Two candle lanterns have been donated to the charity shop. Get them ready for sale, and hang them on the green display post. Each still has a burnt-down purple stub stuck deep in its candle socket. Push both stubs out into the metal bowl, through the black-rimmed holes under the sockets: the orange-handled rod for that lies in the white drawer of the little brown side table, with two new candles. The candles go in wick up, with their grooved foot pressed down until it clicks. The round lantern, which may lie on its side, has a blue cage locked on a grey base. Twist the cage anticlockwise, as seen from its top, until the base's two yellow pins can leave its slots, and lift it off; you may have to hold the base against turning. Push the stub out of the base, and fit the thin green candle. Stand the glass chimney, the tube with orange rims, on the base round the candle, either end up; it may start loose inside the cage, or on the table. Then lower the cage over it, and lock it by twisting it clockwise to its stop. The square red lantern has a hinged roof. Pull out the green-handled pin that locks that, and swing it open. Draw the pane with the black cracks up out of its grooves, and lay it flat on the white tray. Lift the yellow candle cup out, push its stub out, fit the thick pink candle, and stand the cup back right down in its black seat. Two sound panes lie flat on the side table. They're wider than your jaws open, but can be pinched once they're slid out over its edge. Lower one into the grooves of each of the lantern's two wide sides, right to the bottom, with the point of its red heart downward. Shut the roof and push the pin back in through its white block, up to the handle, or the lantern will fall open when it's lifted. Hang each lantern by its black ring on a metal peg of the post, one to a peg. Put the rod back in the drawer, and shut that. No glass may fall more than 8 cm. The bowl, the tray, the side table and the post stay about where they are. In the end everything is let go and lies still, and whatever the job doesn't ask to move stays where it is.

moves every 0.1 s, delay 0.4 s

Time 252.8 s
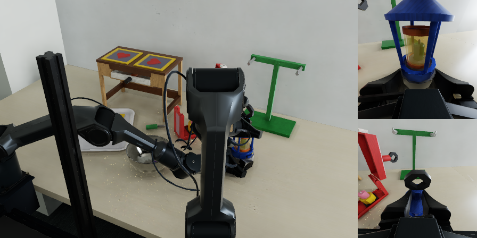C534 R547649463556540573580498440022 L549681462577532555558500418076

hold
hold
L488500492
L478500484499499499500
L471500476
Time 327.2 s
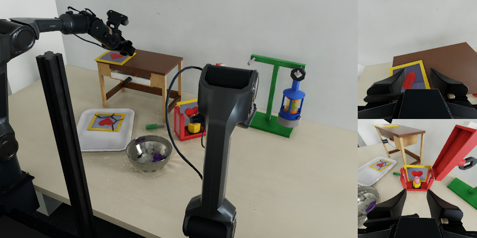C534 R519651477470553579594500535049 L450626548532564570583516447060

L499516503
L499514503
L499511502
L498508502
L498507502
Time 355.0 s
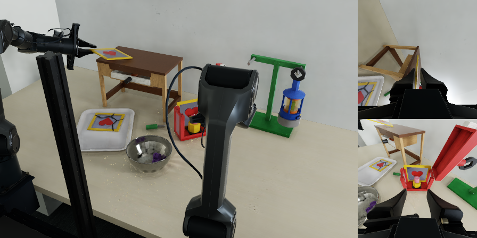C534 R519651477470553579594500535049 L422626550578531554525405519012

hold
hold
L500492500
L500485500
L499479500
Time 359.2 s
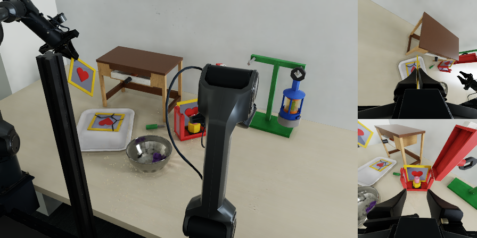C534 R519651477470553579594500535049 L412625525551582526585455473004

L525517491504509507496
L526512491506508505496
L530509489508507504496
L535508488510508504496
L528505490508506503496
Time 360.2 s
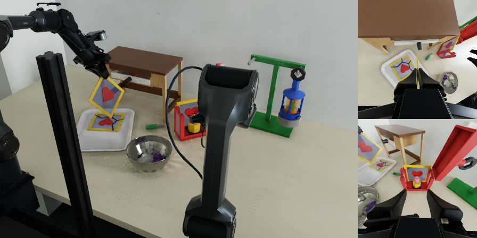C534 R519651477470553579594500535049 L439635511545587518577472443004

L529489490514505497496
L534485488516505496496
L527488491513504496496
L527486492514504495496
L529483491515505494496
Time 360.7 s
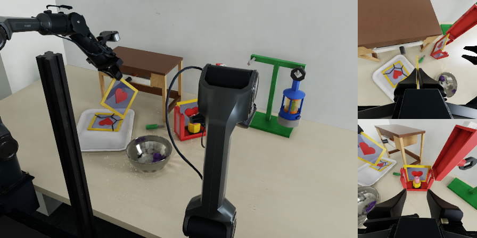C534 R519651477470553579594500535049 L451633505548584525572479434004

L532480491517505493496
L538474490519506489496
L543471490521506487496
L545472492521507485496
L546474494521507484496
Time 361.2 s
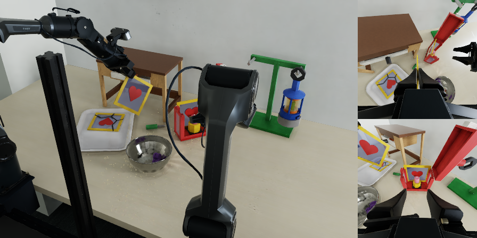C534 R519651477470553579594500535049 L465626498556576534564487424004

L536481498517505487496
L538488499515506486496
L542493498515508485496
L536496498513507487496
L538499495512509486496
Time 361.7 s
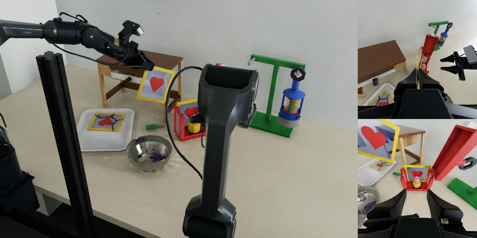C534 R519651477470553579594500535049 L479617494569557544557494418004

L539502494511510485496
L535502493510510486496
L531505490508510487496
L526507488507510488496
L523507488506509489496
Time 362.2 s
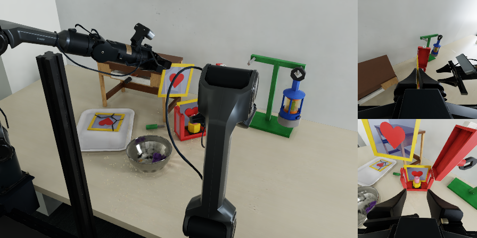C534 R519651477470553579594500535049 L494616494581537545549498413004

L519506488506508491496
L513507490505506493496
L509506492504505495496
L506507493504504496496
L504507494503503497496
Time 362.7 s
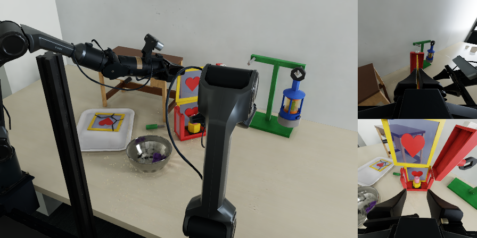C534 R519651477470553579594500535049 L503620492588525540541498409004

L504506495503503497496
L504506495503503497496
L504504495503503497496
L503502496503502497496
L502500496503502497496
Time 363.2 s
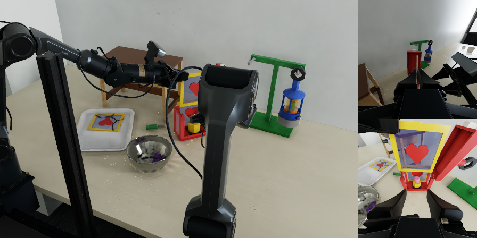C534 R519651477470553579594500535049 L505624491590522537539498408004

L502498496503502497496
L503498496502502497496
L503498495502502497496
L503498496502502497496
L502498496502502497496
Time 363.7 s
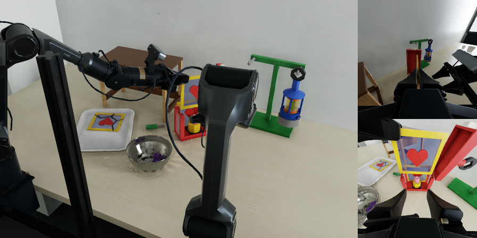C534 R519651477470553579594500535049 L505626491590521537538498408004

L502499497
L501499497
hold
hold
hold
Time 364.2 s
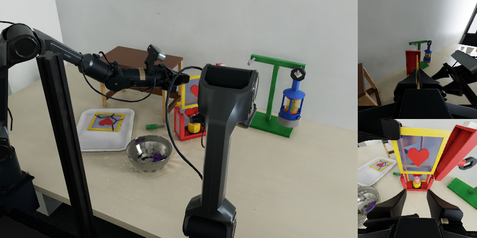C534 R519651477470553579594500535049 L506626491591519536537498407004

hold
L500503500
L500505500
L500505500
L499507500
L499508500
L500507500
L500504501
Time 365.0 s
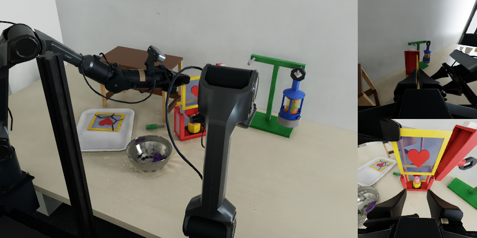C534 R519651477470553579594500535049 L506626490592518535536499407004

hold
hold
hold
L499501502
L499502502
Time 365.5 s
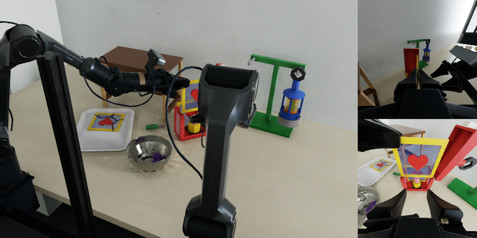C534 R519651477470553579594500535049 L506629489592518535535500406004

L499502502
L499502502
L499501502
hold
hold
hold
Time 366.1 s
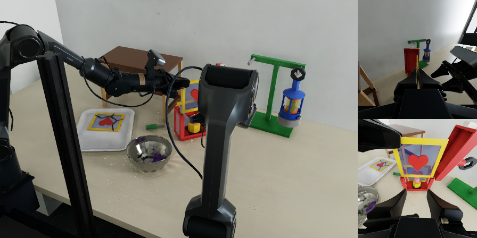C534 R519651477470553579594500535049 L506629489592518535536499407004

L500502501
L500504501
L500505501
L500506501
L500506501
L500507501
L499508500
L499510500
L499509500
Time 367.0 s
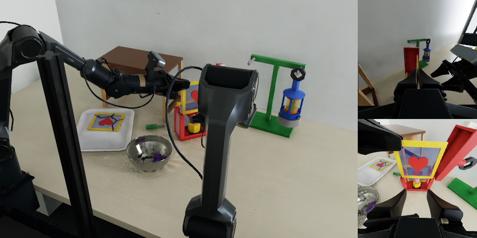C534 R519651477470553579594500535049 L506630489592517535536499407004

L500508500
L500508500
L499508501
L499508501
L499508501
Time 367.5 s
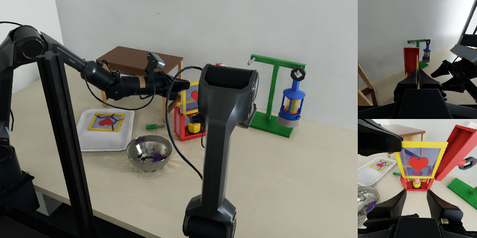C534 R519651477470553579594500535049 L506630489592516535536499407004

L500508500
L499507500
L499507500
L499506500
L499506500
L499506500
L499506500
L499505500
L500505500
L499505500
L499505501
L499505501
L500504500
L500504500
L500504500
L500504500
L500503500
L500503500
L500502500
L500502500
L500502500
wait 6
L502494499501499500496
L505487499502498501496
L504487500502498501496
L502489501
L500490500
L499490500
L499490500
L499490500
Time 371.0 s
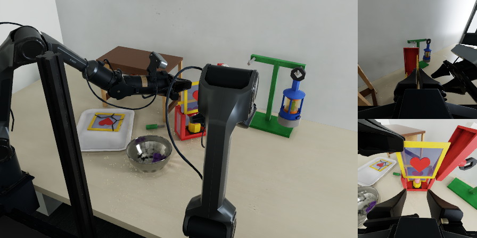C534 R519651477470553579594500535049 L507630489592517537537501407004

L499491500
L500491500
L500492501
L500494501
L500494501
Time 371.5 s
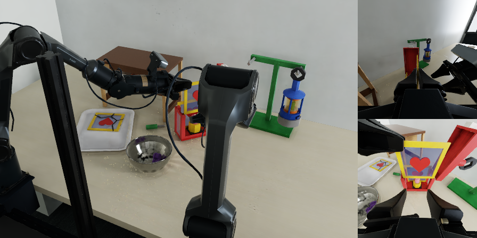C534 R519651477470553579594500535049 L507630489591518537537501407004

L500494501
L500495501
L500495501
L500495501
L500495501
L500495501
L500496501
L500496500
L501494499
L502494499
L502494499
L502495499
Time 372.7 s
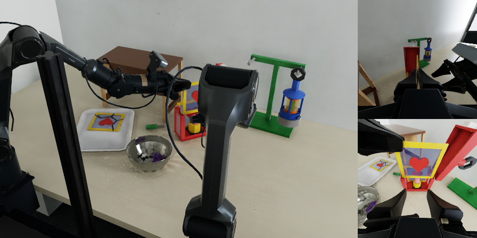C534 R519651477470553579594500535049 L507630490591519537538501407004

L500493499500500498496
L498491499499499497496
L498492499499499497496
L499492499499499497496
L500493499
L500493499
L500493499
L500493499
L500493499
L500495499
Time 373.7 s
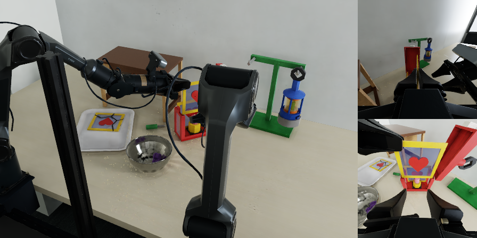C534 R519651477470553579594500535049 L506630490591519538538500408004

L500497500
hold
hold
hold
L500502499
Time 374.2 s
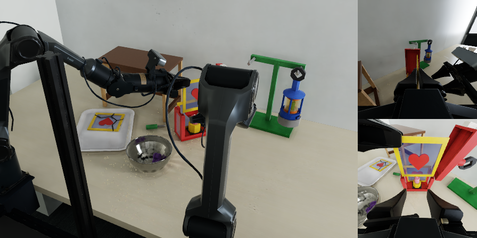C534 R519651477470553579594500535049 L506628490591517538539499408004

L500503498
L500503498
L500502499
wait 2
L501502499
hold
L501502499
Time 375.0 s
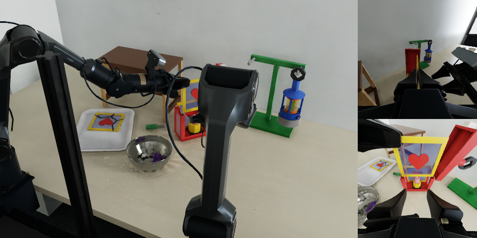C534 R519651477470553579594500535049 L506628490591517539539499408004

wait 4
L500503500
L500504500500501501496
L500506500
L500506500
L500506501
L500506501
L500507501
L500509501
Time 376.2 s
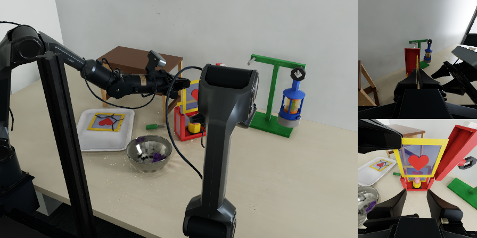C534 R519651477470553579594500535049 L506629489591517538539499408004

L499508501
L499507501
L499506500
L500506500
L500506501
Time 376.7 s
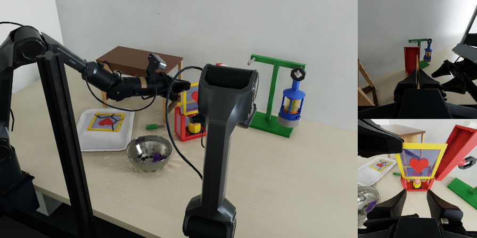C534 R519651477470553579594500535049 L506631489591516538539499408004

L500506501
L500505500
L500504500
hold
L499498500
L499497500
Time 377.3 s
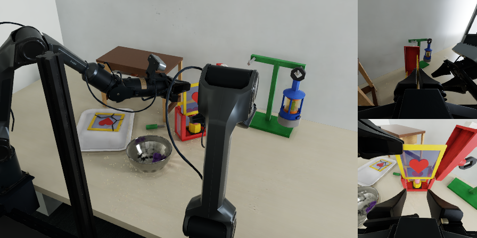C534 R519651477470553579594500535049 L506632489591516538538499408004

L499497500
L499497500
L500498500
L500498499
L500498500
L500498500
L499498500
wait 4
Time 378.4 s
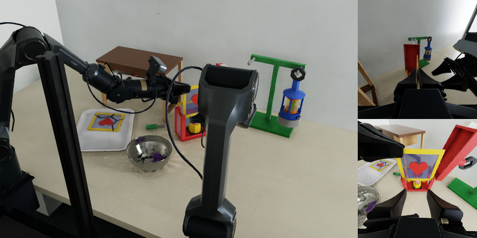C534 R519651477470553579594500535049 L506633489591518537538499408004

hold
L500507500
L501515500
L501522500
L501528500
L501530501
L501529501
L501528501
L500525501
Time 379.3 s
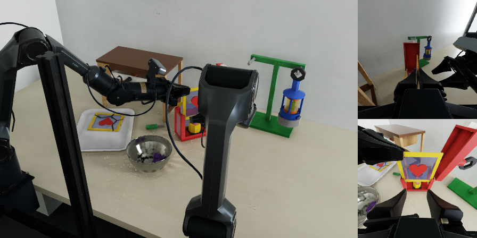C534 R519651477470553579594500535049 L506636489591517537538500407004

L500519501
L501516501
L501514502
L501514502
L500510502
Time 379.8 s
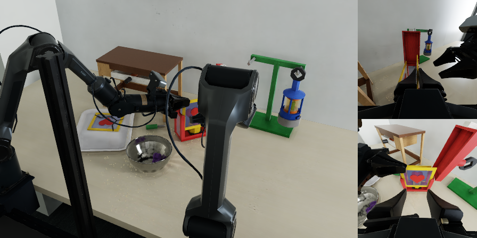C534 R519651477470553579594500535049 L506646489591518537538499407004

L500509501
L500510502
L500512502
L500511502
L500508502
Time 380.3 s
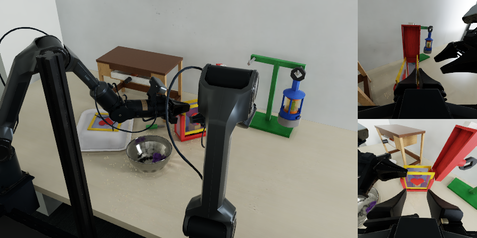C534 R519651477470553579594500535049 L506651489591518537537499407004

L500505502
L500504502
L500504502
L500503501
L500502501
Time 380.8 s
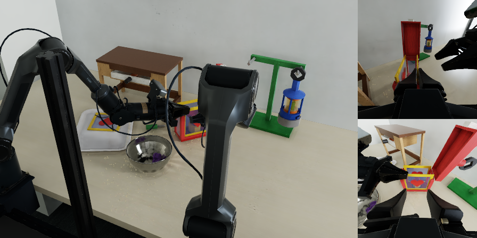C534 R519651477470553579594500535049 L506653489591518537537499407004

L500502501
L500502501
hold
hold
hold
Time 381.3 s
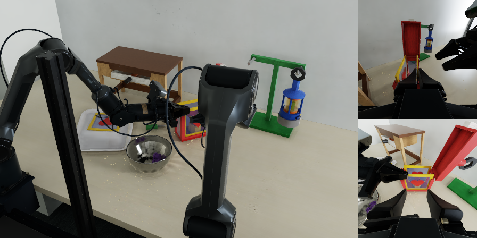C534 R519651477470553579594500535049 L506653489591517537538499407004

L500502500500500500514
L500502500500500500506
hold
hold
hold
hold
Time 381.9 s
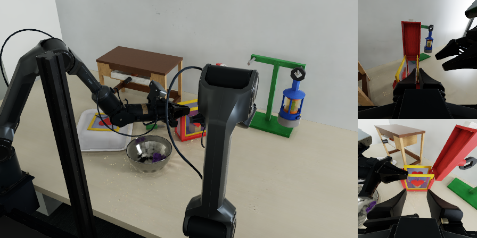C534 R519651477470553579594500535049 L506654489591517537538499407009

hold
L500492500
L500484500
L500477500
L500472500
L511466508500501500524
L522463515499502500524
L529460521499503501514
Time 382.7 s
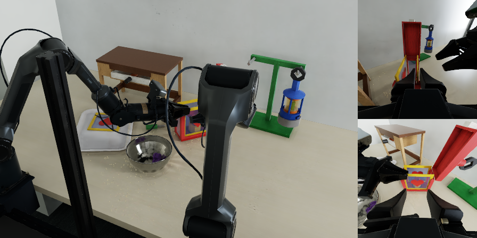C534 R519651477470553579594500535049 L506652489591517538538499408010

L530459523
L530460522
L530463522
L530467521500499503500
L530468521500497503500
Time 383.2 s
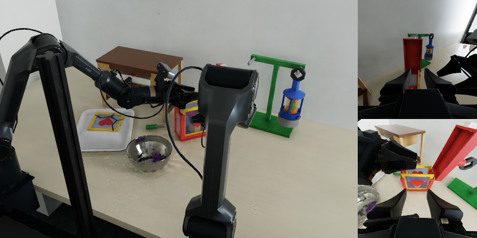C534 R519651477470553579594500535049 L514638495592516536537499407033

L519480514500498503500
L508492507
L502502502
L500505501
L500504501
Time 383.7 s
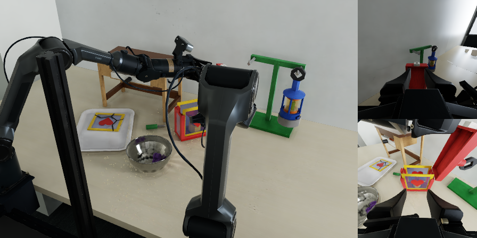C534 R519651477470553579594500535049 L527621504592516537537501407033

hold
hold
hold
hold
L505500501
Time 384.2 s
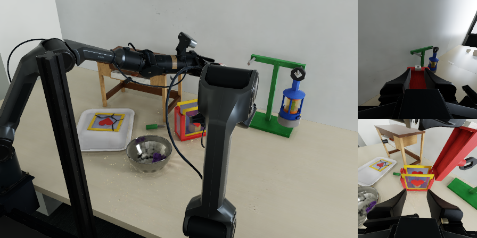C534 R519651477470553579594500535049 L528621505591517537538501407033

L510501502
L512501502500501499500
L510503500
L509502499
L508501499
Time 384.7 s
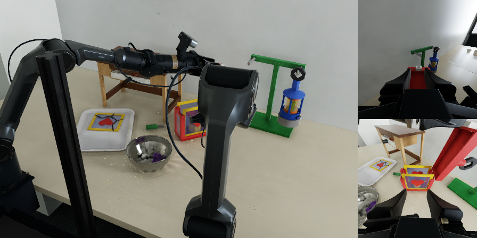C534 R519651477470553579594500535049 L529621506591518538538500408033

L509500500
L509501500
L509501499
L506502498
L503501497
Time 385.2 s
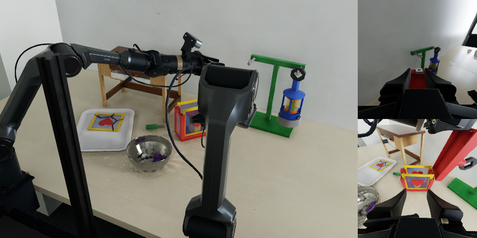C534 R519651477470553579594500535049 L533622507591517537538500407033

L502500497
L501500497
L501500498
L501500497
L501500498
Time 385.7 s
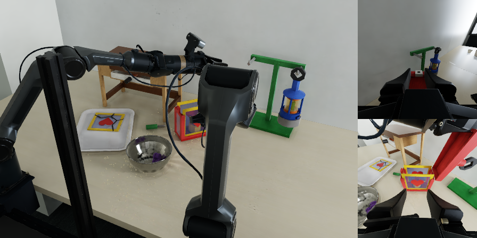C534 R519651477470553579594500535049 L535622508591517537538500407033

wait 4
L500500500500500500483
L500500500500500500483
L500500500500500500490
hold
hold
